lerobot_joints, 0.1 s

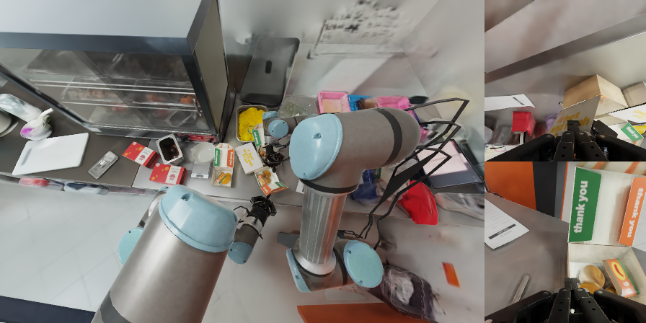R joints 102 -51 100 -97 -92 -11, 386 -144 43, -65 -16 -74, -36 93 11, 3. L joints -19 -56 149 -198 -34 -71, 222 -100 116, 74 -40 -54, 48 88 0, 1. Camera 80 -1 866, 39 5 -92, 5 -100 -3
{"right_j1.pos": 101.6, "right_j2.pos": -50.6, "right_j3.pos": 99.8, "right_j4.pos": -96.7, "right_j5.pos": -91.7, "right_j6.pos": -11.3, "right_grip.pos": 3, "left_j1.pos": -18.6, "left_j2.pos": -56.4, "left_j3.pos": 148.8, "left_j4.pos": -197.9, "left_j5.pos": -34.2, "left_j6.pos": -71.4, "left_grip.pos": 1}

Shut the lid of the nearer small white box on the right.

{"right_j1.pos": 101.6, "right_j2.pos": -50.6, "right_j3.pos": 99.8, "right_j4.pos": -96.7, "right_j5.pos": -91.7, "right_j6.pos": -11.3, "right_grip.pos": 0, "left_j1.pos": -6.3, "left_j2.pos": -55.1, "left_j3.pos": 149.4, "left_j4.pos": -215.3, "left_j5.pos": -38.9, "left_j6.pos": -52.3, "left_grip.pos": 0}
